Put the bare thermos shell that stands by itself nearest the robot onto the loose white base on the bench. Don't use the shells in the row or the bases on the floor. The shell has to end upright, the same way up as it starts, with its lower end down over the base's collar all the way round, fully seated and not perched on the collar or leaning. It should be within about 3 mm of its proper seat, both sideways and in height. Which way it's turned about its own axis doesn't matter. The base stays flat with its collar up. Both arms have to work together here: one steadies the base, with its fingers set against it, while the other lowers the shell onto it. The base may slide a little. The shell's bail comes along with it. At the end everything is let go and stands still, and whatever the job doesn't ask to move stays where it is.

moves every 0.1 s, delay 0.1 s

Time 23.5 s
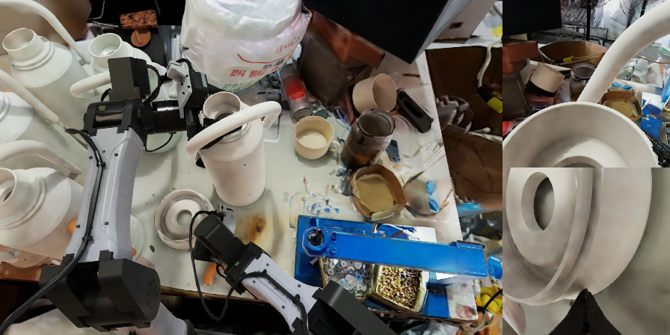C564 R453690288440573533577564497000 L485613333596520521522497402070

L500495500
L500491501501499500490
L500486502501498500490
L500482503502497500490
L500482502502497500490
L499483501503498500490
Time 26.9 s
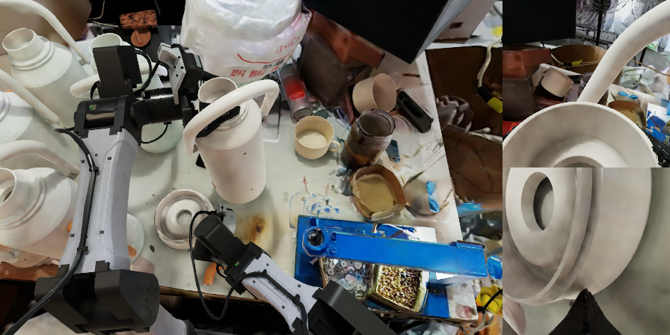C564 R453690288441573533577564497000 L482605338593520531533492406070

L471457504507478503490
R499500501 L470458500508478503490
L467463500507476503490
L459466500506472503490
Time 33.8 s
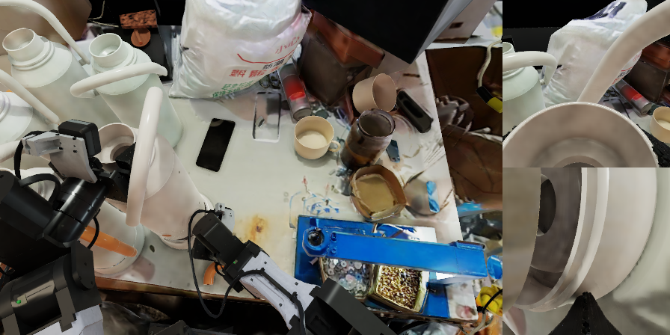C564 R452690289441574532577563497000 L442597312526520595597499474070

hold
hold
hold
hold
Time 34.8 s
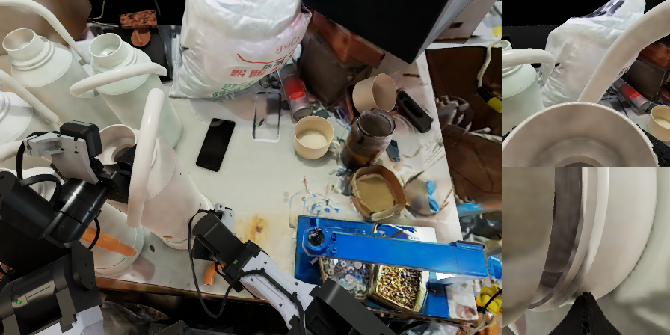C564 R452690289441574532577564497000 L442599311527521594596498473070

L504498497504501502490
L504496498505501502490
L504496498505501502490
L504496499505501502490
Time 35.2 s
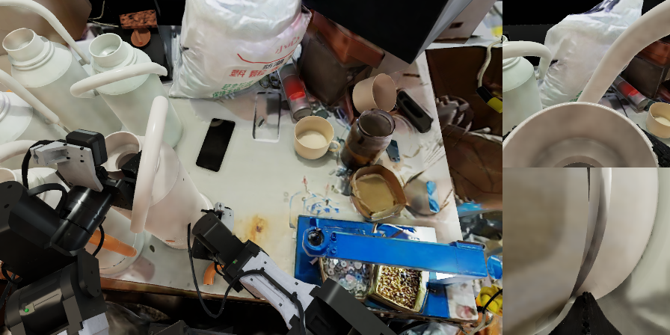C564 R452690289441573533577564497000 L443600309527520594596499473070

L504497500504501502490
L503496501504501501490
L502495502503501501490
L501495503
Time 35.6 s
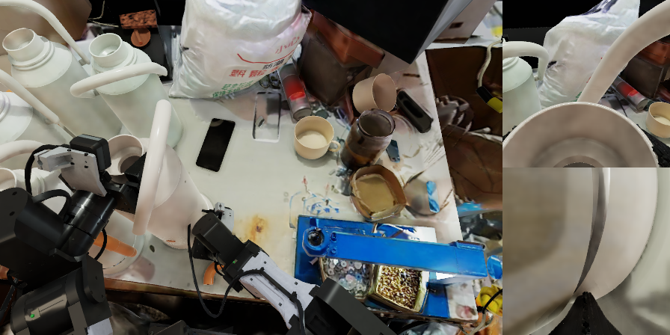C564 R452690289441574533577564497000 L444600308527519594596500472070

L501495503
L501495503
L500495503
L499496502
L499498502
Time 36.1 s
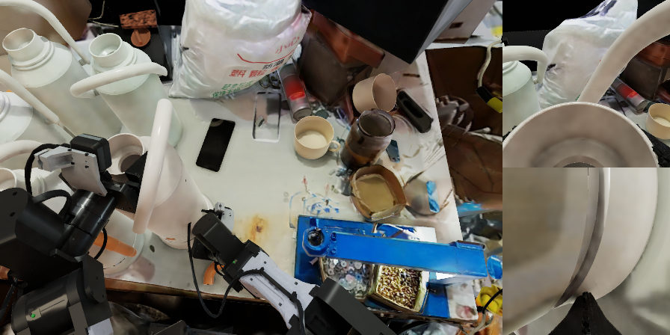C564 R452690289441574533577564497000 L445599309528517595596502472070

L499500502
L499501502
L499502501
L499502501
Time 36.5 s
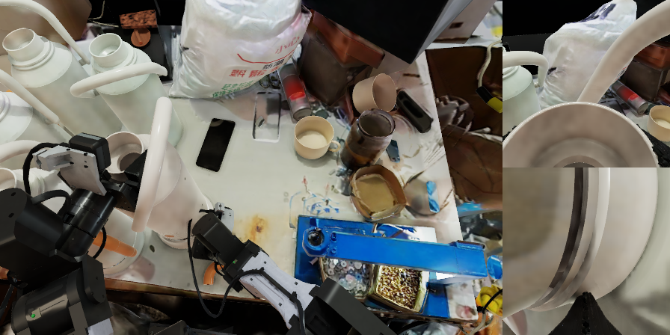C564 R452690289441574533577564497000 L445599309528516595596502471070

L499502501
L498504503
L498505504498499499490
R500500500 L497507506497499498490
L496508506497499498490
R500500501 L495509506497499498490
L495508506497499498490
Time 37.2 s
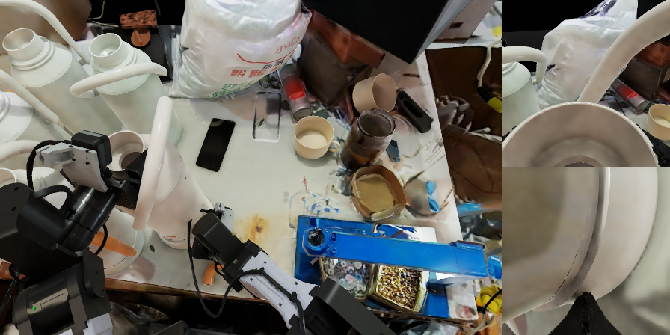C564 R452690289441574533577564497000 L444601310529518594596500471070

L495508506497499499490
L495508505497499499490
L496506504
R500501500 L497504503
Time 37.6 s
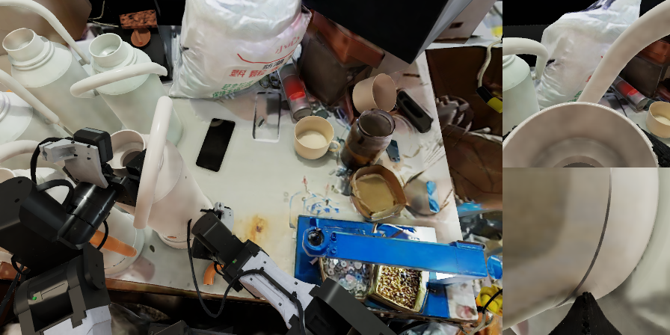C564 R451690289440573533577564497000 L443603312529520594596498471070

L497503502
L497502501
L498502501
L498502501
L498502501
L498502501
L498502501
L498502500
L498502500
L498502500
L498502500
L498502500
L499502500
L499502500
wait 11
L499501498499499499490
L498500497
L497499496500498500490
R500500500 L497499495
L496500496
L497500496
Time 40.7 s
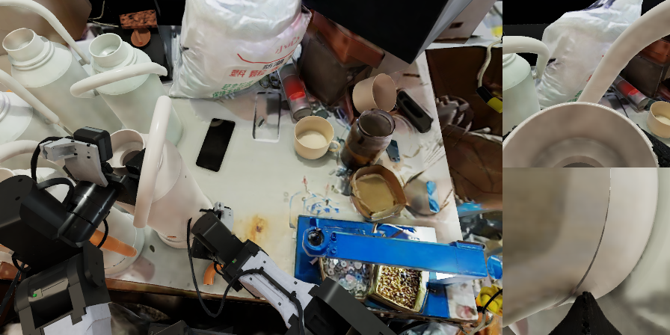C564 R451690289441573533577564497000 L443603312528520594596498472070

L497501498499499499490
R499500501 L497502499
L498502499
L498502499
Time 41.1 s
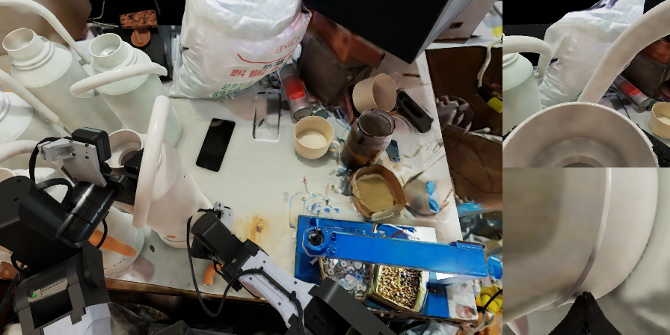C564 R451690290441574532577564497000 L442603312528520594596498472070

L498502499
L498502499
L498502499
L498502499
L499502499
L500502499
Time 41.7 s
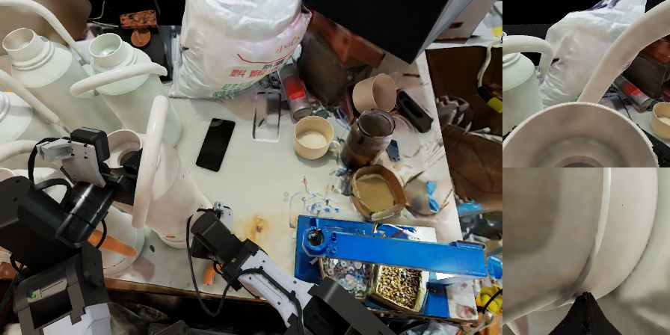C564 R451690290441574532577564497000 L442603312527520594596498473070

L500502499
L500502499
L501502499
L501502500
L501502500
L501502499
L501502499
L501502500
L501502500
L501502500
L501502500
L501502500
L501502500
L501502500
L501502500
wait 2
L500502499
L500502498
L500502499499499500514
L501502499499500500514
L501502499499500500513
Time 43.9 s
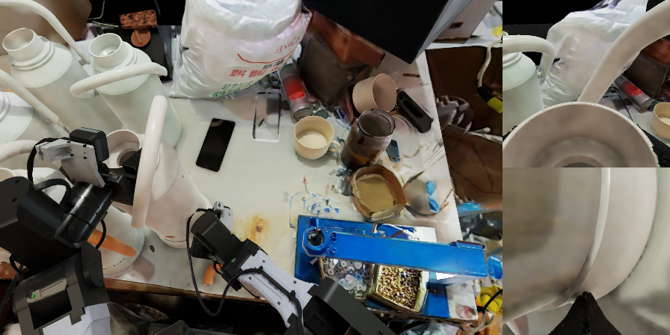C564 R451690290441574532577564497000 L441603312526521594596498473081

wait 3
R503495496 L500497498499500499500
R507491492 L500495498
R513481486 L500488498497500499500
R520470480 L501480498497501498500
R530457474 L498467502
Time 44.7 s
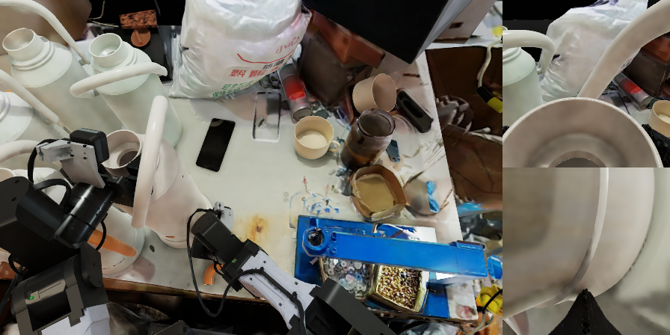C564 R453688288441574532577564497000 L442602311527523594596496474082

R536451472 L496459506500501500500
R537461474 L493461509502501501500
R535475476497500497500 L492467509503501501500
R528494482496500495500 L494480506
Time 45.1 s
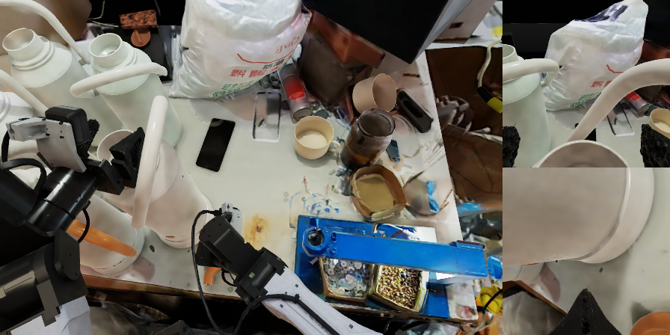C564 R459670283437570535574567500000 L440591313526522594597497475082

R522506486495500495500 L497487504
R516509488496500496500 L500491502
R512506490497500497500 L501490502503502501500
R511503491 L501489502503502501500
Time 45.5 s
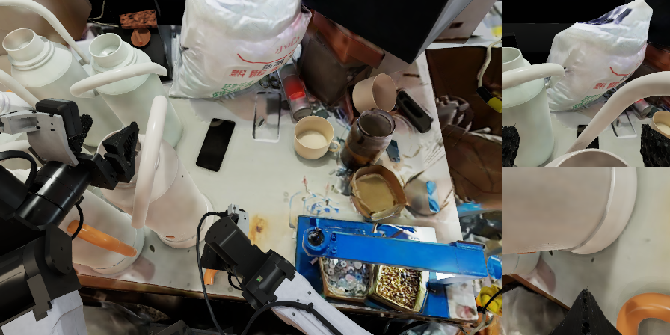C564 R462671281440573534577564498000 L439591314525523594597496475082

R510502492 L501489502503502501500
R508500493 L501489502503502501500
R504498496 L501492502502502501500
R501499499 L500495501
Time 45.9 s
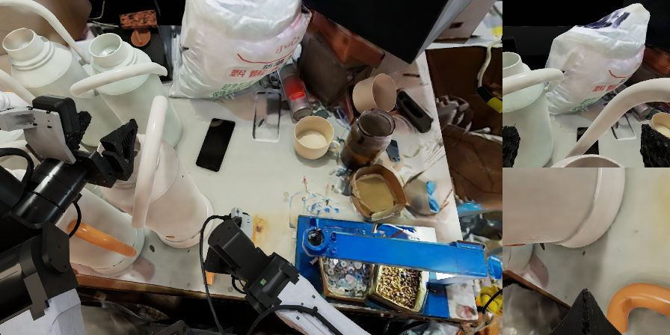C564 R464671279441574533578563497000 L439589314526522594596497474082

L500497501
hold
hold
hold
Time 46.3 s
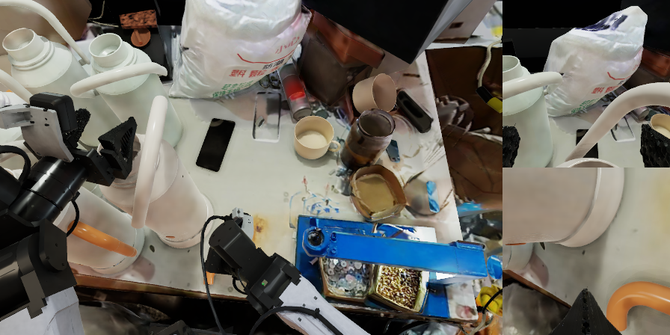C564 R465671279441574533578563497000 L439588314527521594596497473082

hold
L496500505499499503469
L492500510496498505469
L491502511495498508484
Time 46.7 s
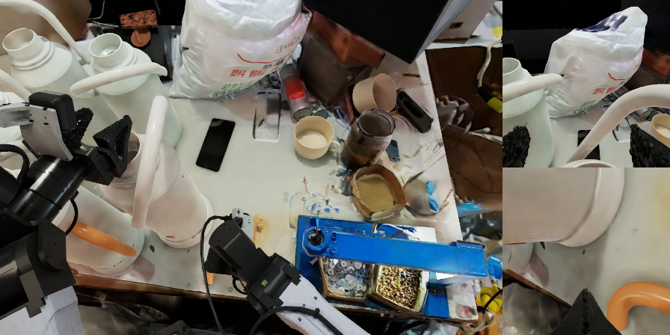C564 R465671279441574533578563497000 L439586316527521594596500473052

L491507508493498511500
L492512504492497512500
L494512503491497513500
L493510506491498517500
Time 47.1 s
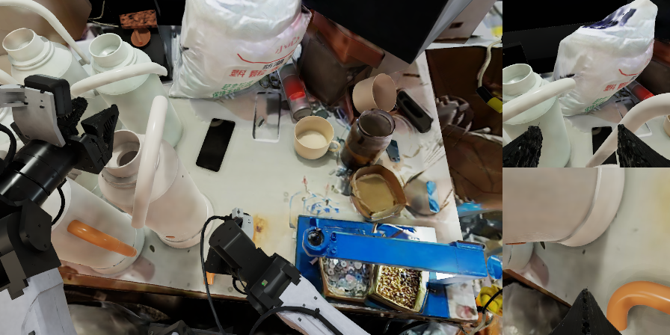C564 R465671279441574533578563497000 L436585318523527593596510473052

L490508510490498521500
L488509513490498524500
L487511513489497525500
L487513513489497526500
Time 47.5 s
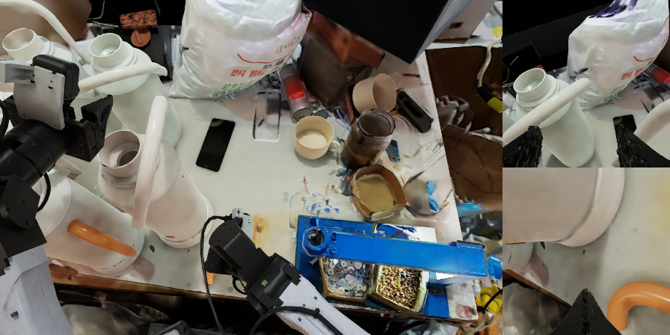C564 R465671279441574533578563497000 L434583323517535592591529472052

L486513513489496526500
L485514513489496526500
L485515513489496526500
L485516513489496527500
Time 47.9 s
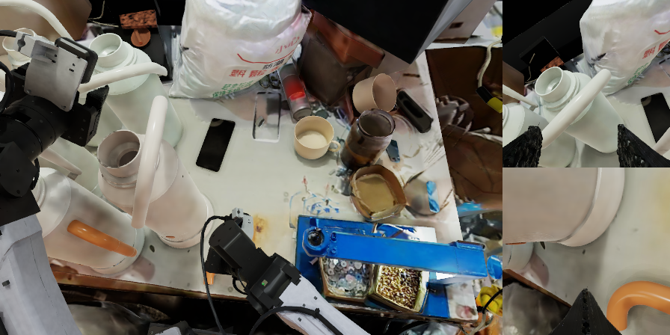C564 R465671279441574533578563497000 L431582328506543590581550470052

L485516513490496527500
L485516513490496527500
L485515513491496527500
L485514514491496527500
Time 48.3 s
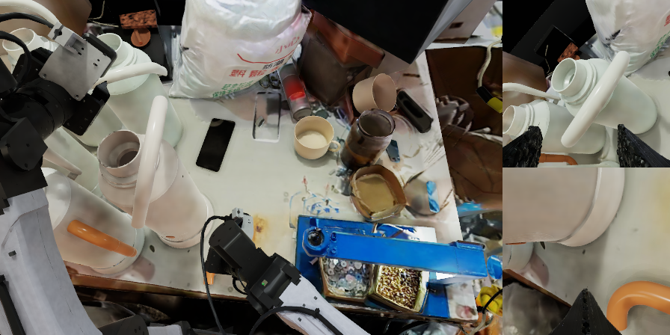C564 R465671279441574533578563497000 L428584333494548587566568467052

L485514513492496527500
L486514513492495527500
L487514513493495527500
L487514515494496526500
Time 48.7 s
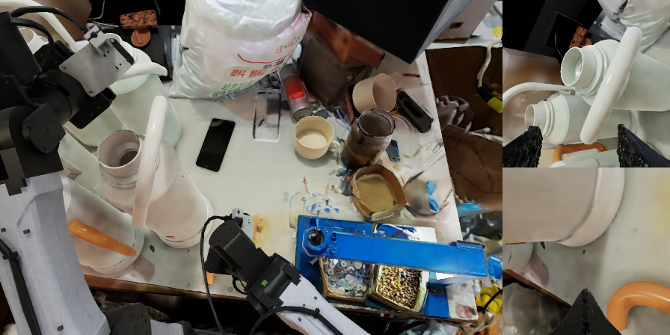C564 R465671279441574533578563497000 L427586337482550585547580462052

L487517517494496525500
L488519517494496523500
L491518517495496521500
L493518519497497516500
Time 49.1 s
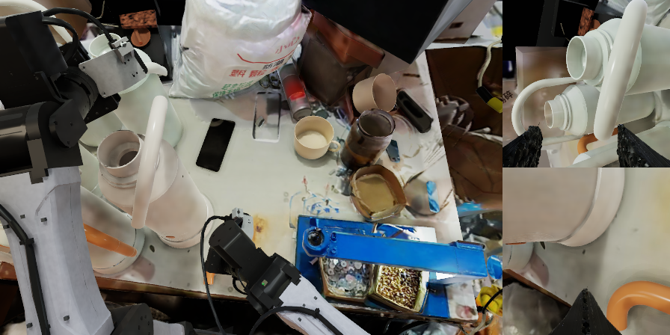C564 R465671279441574533578563497000 L425590340472549582528586458052

L494519520498497512500
L494521520499497507500
L495523520499497504500
L495524519499497501500
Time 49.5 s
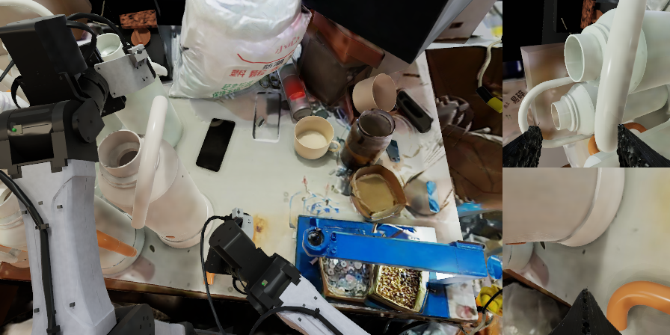C564 R465671279441574533578563497000 L425594345468548582521588457052

L497520515
L496519513
L496518511498497501500
L496520510498497500500
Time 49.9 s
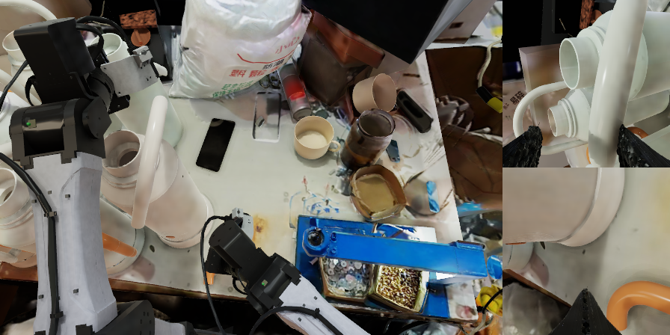C564 R465671279441574533578563497000 L424596348468548582521588457052

L496521510497497500500
L496520508497497500500
L496520508497497500500
L495521508496497500500
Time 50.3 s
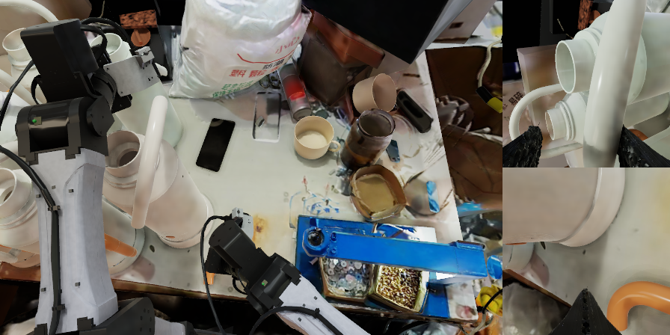C564 R465671279441574533577563497000 L424598349468548582521588456052

L496521507496497500500
L496520506496497500500
L497516505497498500500
L497514504498498500500
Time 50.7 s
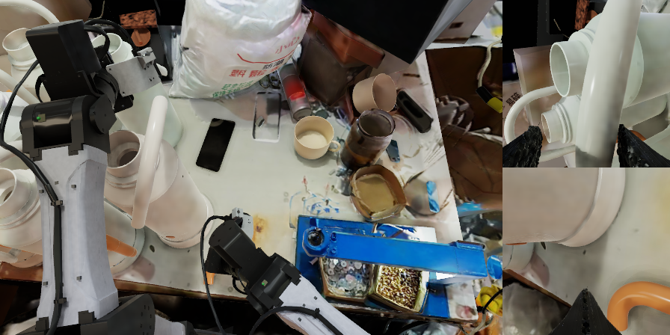C564 R465671279441574533577563497000 L424600350468549581521587455052

L497514504498498500500
L497514503498497501500
L497512503498497501500
L498507502
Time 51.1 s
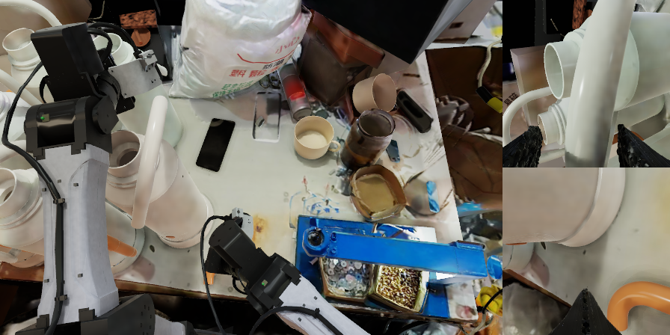C564 R465671279441574533577563497000 L423603350467551580521586454052

L497502501
hold
hold
hold
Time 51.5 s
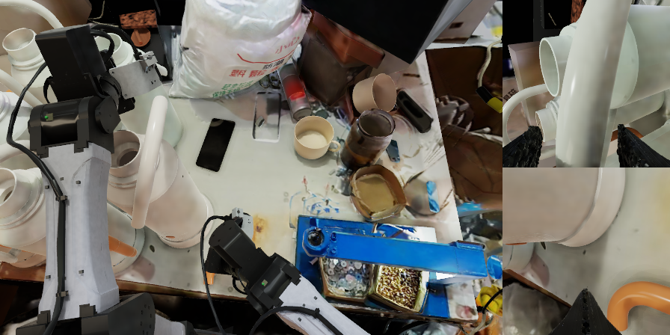C564 R465671279441574533577563497000 L422603351465550579521586454052

hold
hold
L502500500500501499495
L502500500500501499495
L502501500500501499492
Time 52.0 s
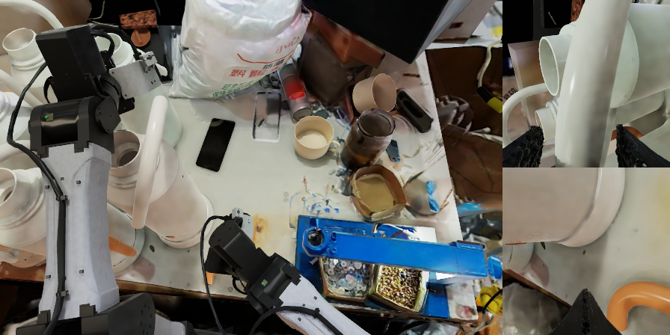C564 R465671279441574533577563497000 L422603351465550579521586454048

L502501500500501499492
L501500500500501499492
L501499500500500499492
L501499500500500500492
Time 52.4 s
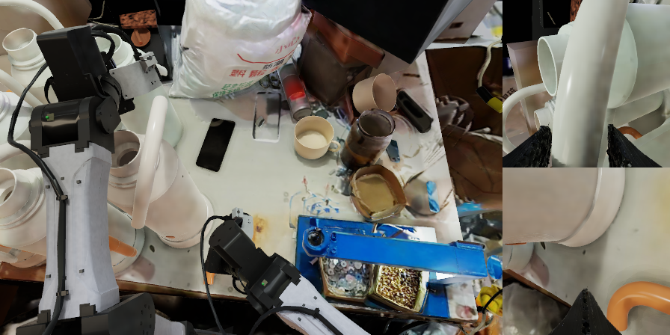C564 R465671279441574533577563497000 L422604351465551579522586454036

L500499500500500500492
L500499500500500500492
L500499500500500500492
L500499500500500500492
